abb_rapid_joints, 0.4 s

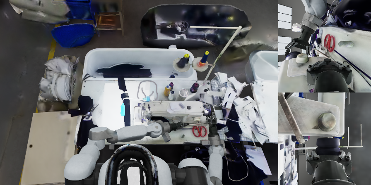R joints -85 61 38 61 -75 23 63, 422 -482 165, 94 11 32, -32 1 95, 76. L joints 35 -86 58 -70 49 4 9, 336 -357 52, 23 -86 -45, -20 41 -89, 0. Camera 7 -23 1416, 39 1 -92, 0 -100 -1
T_ROB_R: MoveAbsJ [-85.4,61.0,38.2,61.4,-74.5,22.9,62.6], vmax, fine, tool0;
T_ROB_R: g_MoveTo 76.0;
T_ROB_L: MoveAbsJ [34.8,-85.9,58.1,-70.3,49.0,4.0,9.1], vmax, fine, tool0;
T_ROB_L: g_MoveTo 0.0;

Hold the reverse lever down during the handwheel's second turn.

T_ROB_R: MoveAbsJ [-92.5,59.4,41.7,72.4,-69.4,23.1,48.6], vmax, fine, tool0;
T_ROB_R: g_MoveTo 101.8;
T_ROB_L: MoveAbsJ [34.9,-86.1,58.3,-69.9,48.9,4.0,9.6], vmax, fine, tool0;
